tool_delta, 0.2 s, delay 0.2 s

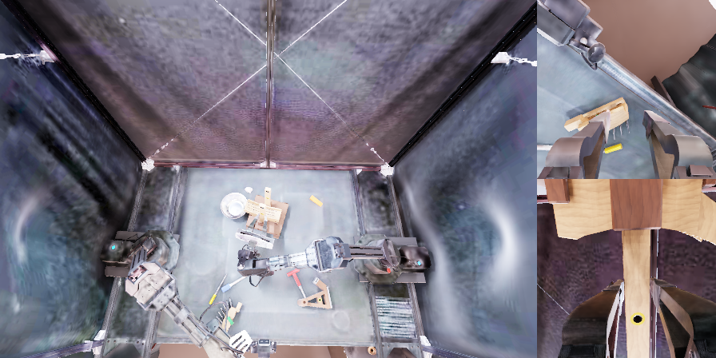R -12 1021 305, 28 23 93, -96 -1 29, 22. L -116 1034 -144, -17 98 11, -77 -6 -63, 33. Camera 1142, 1 91 42, 100 -1 0

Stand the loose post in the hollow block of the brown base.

R508499501501500499487 L500500500500500500501
